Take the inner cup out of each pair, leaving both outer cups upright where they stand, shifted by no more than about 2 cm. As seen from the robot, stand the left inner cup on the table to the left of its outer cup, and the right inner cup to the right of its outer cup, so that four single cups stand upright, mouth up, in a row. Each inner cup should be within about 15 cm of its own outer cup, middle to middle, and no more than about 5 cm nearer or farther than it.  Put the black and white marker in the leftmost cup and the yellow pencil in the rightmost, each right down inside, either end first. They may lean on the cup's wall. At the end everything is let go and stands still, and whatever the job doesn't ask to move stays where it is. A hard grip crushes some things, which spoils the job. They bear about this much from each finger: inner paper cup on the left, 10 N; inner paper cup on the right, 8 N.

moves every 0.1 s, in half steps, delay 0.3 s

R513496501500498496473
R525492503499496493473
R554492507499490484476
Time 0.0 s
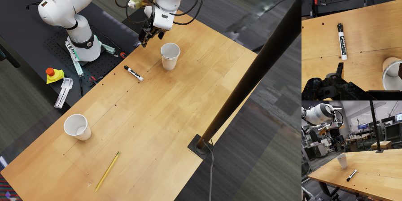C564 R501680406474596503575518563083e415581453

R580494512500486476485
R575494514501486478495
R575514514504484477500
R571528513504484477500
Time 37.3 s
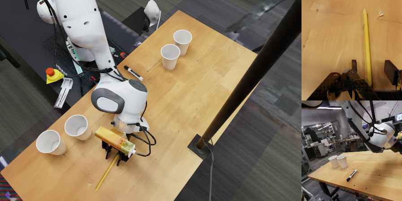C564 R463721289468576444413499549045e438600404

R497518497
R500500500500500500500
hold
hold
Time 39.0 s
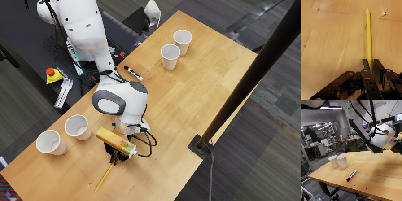C564 R463723288468576443413499548011e439601403

R496504505
R496490505
R496478505501502498490
R494450504502508490490
R496422505503516484490
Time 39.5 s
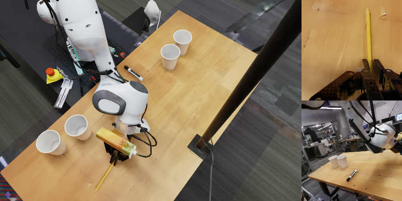C564 R463723288467575443413499549011e438600403

R493402506505524476490
R493390510504530471490
R490392513506532468490
R487398514507534466490
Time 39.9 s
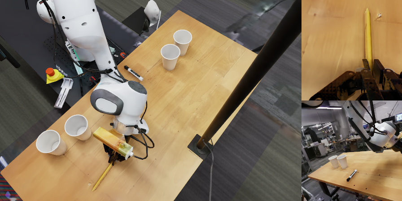C564 R462719288467578446416502554011e436599404

R484404515505534465490
R484406515506534463490
R482408516506534463490
R479408517506534463490
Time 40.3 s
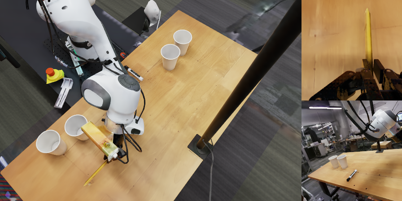C564 R460704288471585455432515571011e430593409

R477408516505534465490
R475410515505536465490
R486432511503524475490
R495452506501512483490
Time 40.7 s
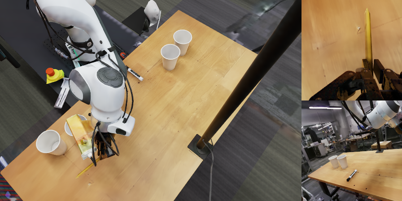C564 R455693290479590463451523584011e425589414

R505472504500502491490
R510484502
R510486502
R508486502
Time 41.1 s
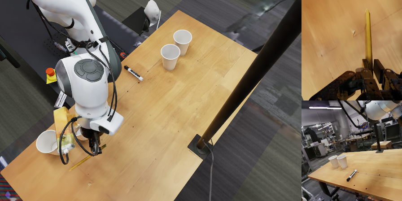C564 R452686291484593466463527589011e422587418

R504484500
R503486499
R500488500
R500494500
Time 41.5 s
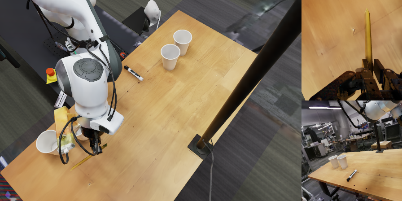C564 R454686291485593466463527589011e422587418

hold
hold
R497504501
R497504501
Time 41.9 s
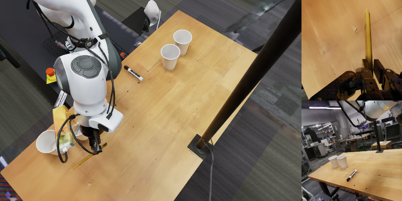C564 R454684291486593465463527589011e421587419

hold
hold
hold
hold
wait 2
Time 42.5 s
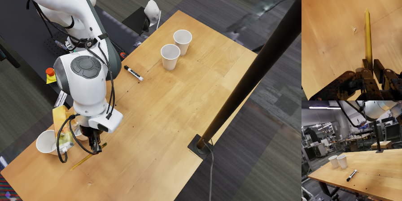C564 R453684291486593466463527589011e421587419

hold
R501492498500504496490
R500484500501508494490
R491462500503518484490
R483442503504528477490
R470426504504534471490
R460418506506538468490
R450422508507542466490
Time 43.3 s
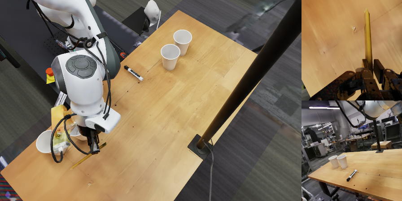C564 R453683292489594467469528591011e420586420

R442428511507542466490
R438438511507544466490
R434444514507544466490
R432454515507544466490
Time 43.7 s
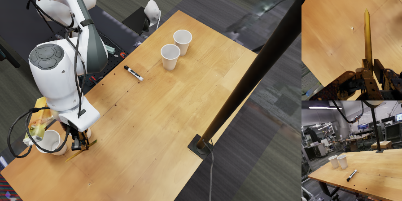C564 R447670293502596471494529595011e416584425

R428460518510544465490
R426468523510544465490
R423474524510544465490
R422480526510544465490
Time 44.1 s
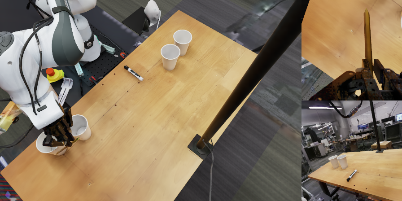C564 R436662294514595472519526595011e412582430

R422484526510544465490
R422492526510544465490
R422496526510544465490
R432514524510540469490
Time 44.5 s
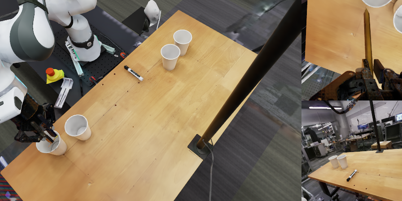C564 R426659295524593471540518590011e409582433

R442530522508536473490
R464556516506524481490
R478578510505516489490
R490568502502510496490
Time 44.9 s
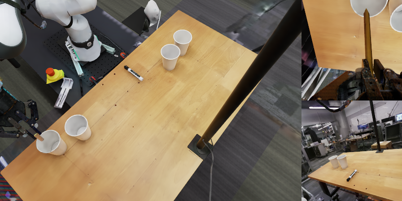C564 R414659298534588468559506580011e406581436

R493576497
R494578493
R495572491
R496568489
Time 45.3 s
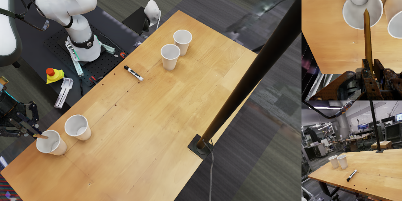C564 R411669301538586467566499575011e405581436

R497558488
R499550488
R499538488
R499532488
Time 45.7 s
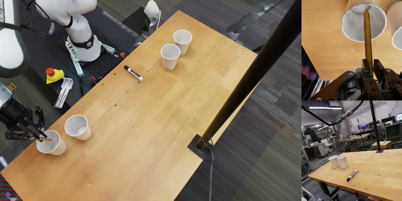C564 R410680301538586467567499574011e406582432

R499526488
R501524489
R501524489
R501522489
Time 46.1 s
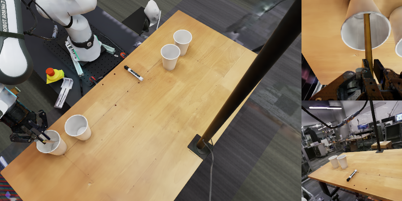C564 R410685301538586467567499574011e407583429

R501522489
R501522489
R501516489499500502517
R500512491499500502517
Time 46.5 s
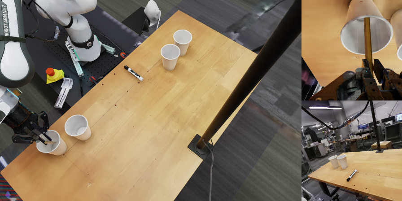C564 R410688301538586467567499574011e407583428

R498508490498500504517
R498504490498500504509
R498504490
R498504490
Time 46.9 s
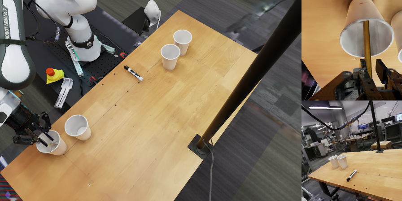C564 R410690301538586467567499574023e407583427

R500504491
R502504492
R501502494
R498500495
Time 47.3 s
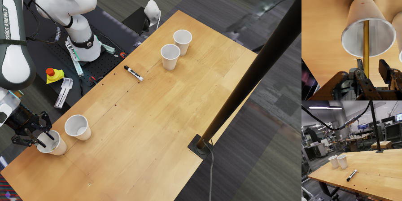C564 R410690300538586467567500574028e407583427

R495498496
R495498498
R495498498
hold
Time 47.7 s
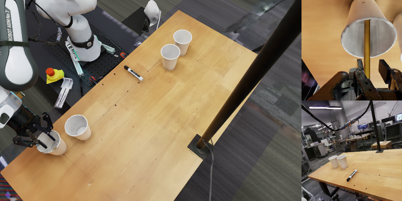C564 R411690300537587467567500575028e408583426

hold
hold
hold
hold
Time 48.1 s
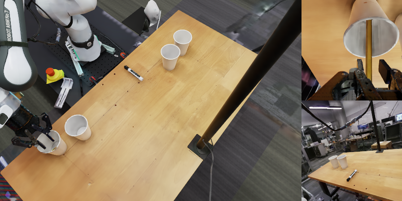C564 R410690300537587466567501574028e408583426

hold
R498484505
R493468510
R495440526504500502500
R498414543505500502500
R521418565510500507500
R543432579512502512500
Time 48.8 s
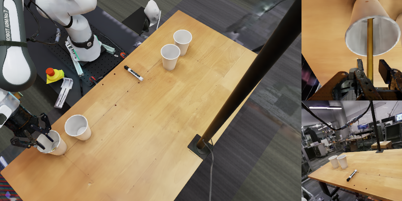C564 R409688299536587466567501575028e407583428

R556456585516502514500
R566478592517502516520
R567492594519502517520
R565500593518504519517
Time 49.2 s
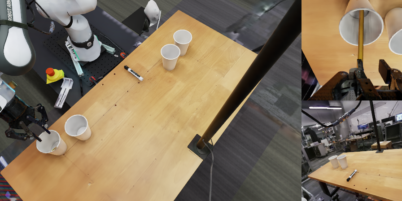C564 R413677306532590471566501575028e406581436

R548500577513504515508
R547500576513504515500
R549502580515504516500
R556502585516504518500
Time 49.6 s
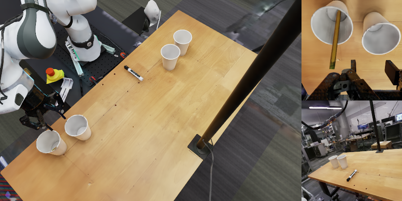C564 R424676316524595479566500575048e407580444

R546500572511504514500
R548502573510502516500
R549504575512502517500
R557504583515502520500
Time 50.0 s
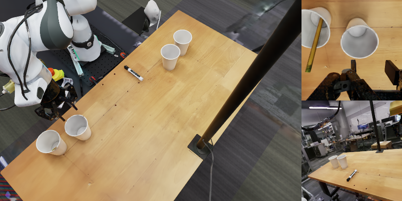C564 R432677325516598487566499575047e408580448

R548502568512502517500
R548504568512504517500
R549506571511504518500
R555508576513504519500
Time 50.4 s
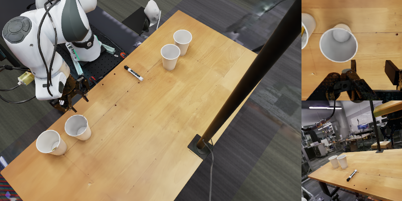C564 R439677333510599493566499575047e409580450

R544504562510502518500
R546504563510502518500
R546506563511502518500
R554508569514502522500
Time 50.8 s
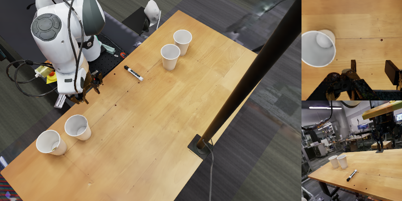C564 R448679342502600501566498575047e410580451

R546506554510502518500
R549510551511502518500
R549514551513502519500
R556518556514502522500
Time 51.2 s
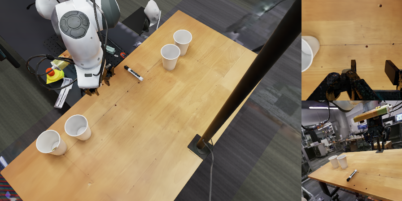C564 R457681353493599508566499575047e412580451

R546516543511502518500
R550520545511502518500
R551522547512502521500
R557526554513502524500
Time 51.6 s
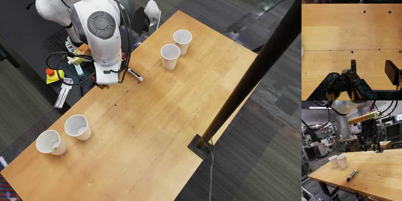C564 R464683360486598515566498575047e414580449

R547522541511502520500
R547528541511502520500
R547532541511502520500
R551538547513502524500
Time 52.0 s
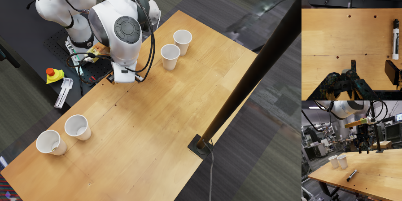C564 R473688370477595523566498575047e418581442

R542532537511500520500
R541540534511500520500
R541548534511500520500
R541554536512502523500
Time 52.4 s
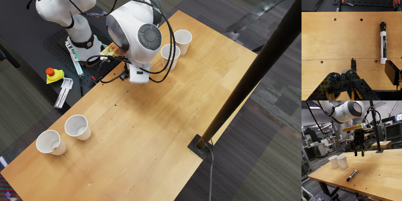C564 R480693377470591530567498575047e423583435

R535546529509500519500
R527544523507500519500
R519540515505500518500
R514534513504500515500
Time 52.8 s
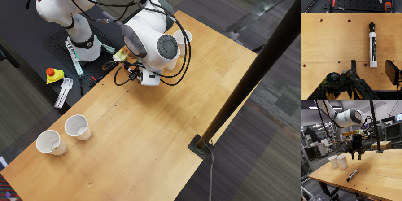C564 R485699382465587535567497574047e428585428

R511530509502500514500
R509524509500500513500
R506518507499500513500
R506514507498500510500
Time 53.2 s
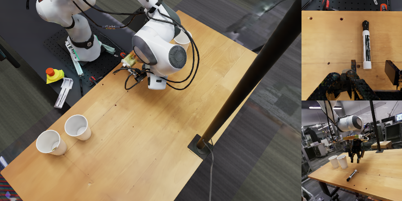C564 R489707386460582540567496574047e434589420

R502512505496500509500
R499512506496498509500
R498514505496498509500
R498512504494498508500
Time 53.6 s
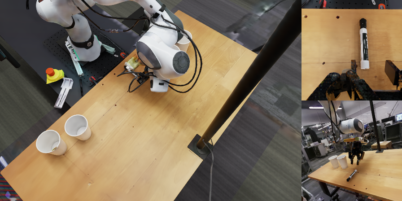C564 R490710387458581542567496574047e436591417

R497508501495500506500
R498504499493500506500
R499502497493500506500
R499500497493500506500
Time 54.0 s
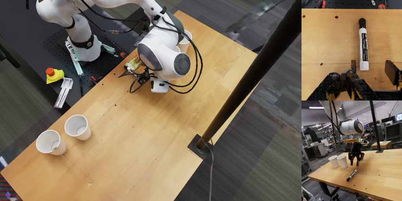C564 R490712387457580543567496574047e437592416

R499500497493498506500
R500500500494498504500
hold
hold
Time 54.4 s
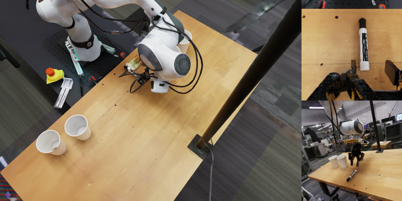C564 R490712387457580542567498574047e437592416

R497500497
R495500496
R494510499
R492520503
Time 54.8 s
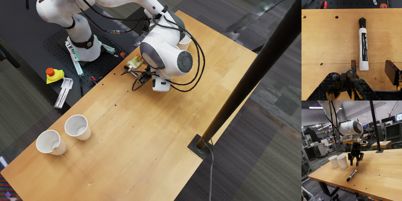C564 R490712388455580540567500575047e438592417

R489538510
R484556517
R483560519
R484556517
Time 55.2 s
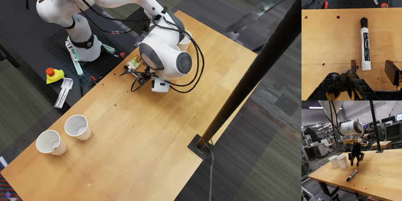C564 R489713387455580540567501574047e438592416

R488540512
R491526509
R495516506
R497510507
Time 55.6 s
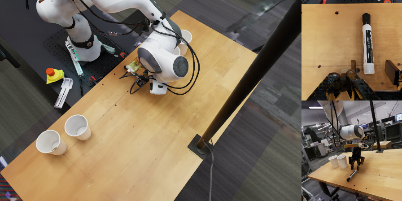C564 R487721389455580540567500574047e439593415

R498508505498502499460
R498506505500502500460
R498506505500502500460
R498506505501500498464
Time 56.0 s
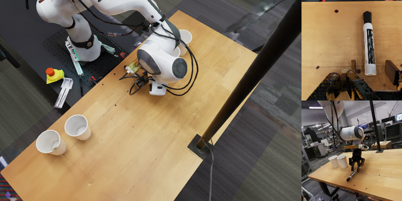C564 R487722389455580540567500574045e439593414

R498506505501500498474
R498506505501500498483
R498506505501500498483
R498506505501500498483
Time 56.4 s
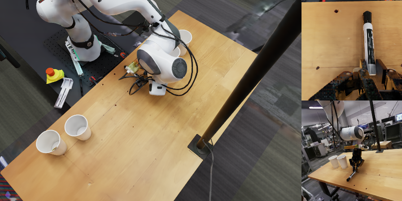C564 R487722389455579540567501574017e439593415

R498506505
R498506505
R498506505
R498506505
R499490506
R499476506500498496490
R503448508502490490490
R504420511504484482490
R510400516506474472490
R512390523509468467490
R511388529510462463490
R509392533511460461490
